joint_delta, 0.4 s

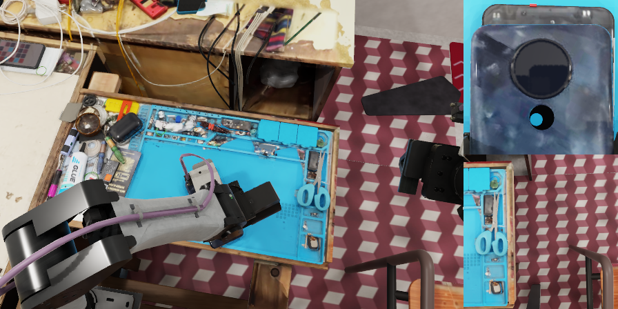R joints -13 73 91 -79 -6 -10, 271 -295 322, 48 -1 -88, -2 -100 0, 90. L joints -54 109 58 -37 -28 -88, 247 41 26, 40 25 -88, 55 -83 1, 75. Camera 53 -37 798, 37 6 -93, 16 -99 0

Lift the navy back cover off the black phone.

R509505470518437568500 L510446506470516512496
